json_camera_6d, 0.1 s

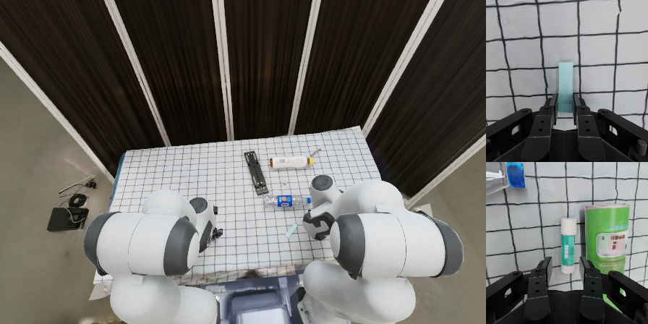R 360 246 1127, 29 54 79, 96 -16 -24, 35. L -148 336 1141, 2 58 82, 100 0 -2, 18. Camera 1159, -3 -56 -82
{"right": {"position": [0.360, 0.246, 1.127], "rotation": [0.002, -0.825, 0.565, 0.958, -0.159, -0.237], "gripper": 0.035}, "left": {"position": [-0.148, 0.336, 1.141], "rotation": [0.014, -0.816, 0.578, 1.000, 0.000, -0.025], "gripper": 0.018}}

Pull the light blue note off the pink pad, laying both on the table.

{"right": {"position": [0.360, 0.246, 1.127], "rotation": [0.003, -0.825, 0.564, 0.958, -0.159, -0.237], "gripper": 0.035}, "left": {"position": [-0.154, 0.345, 1.127], "rotation": [0.000, -0.820, 0.572, 1.000, -0.014, -0.020], "gripper": 0.000}}
